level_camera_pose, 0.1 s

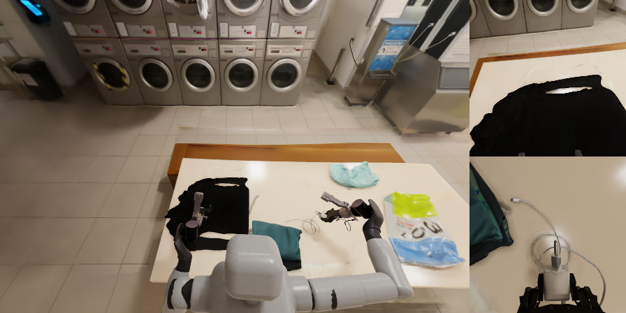R 544 1088 502, -33 91 27, 63 0 78, 33. L -184 1072 559, 9 56 82, 99 2 -12, 71. Camera 1289, 0 74 67, 100 0 0
R636772375467591527563500578033 L454768390509556582599502488071

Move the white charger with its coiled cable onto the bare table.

R651777377473591533578500563021
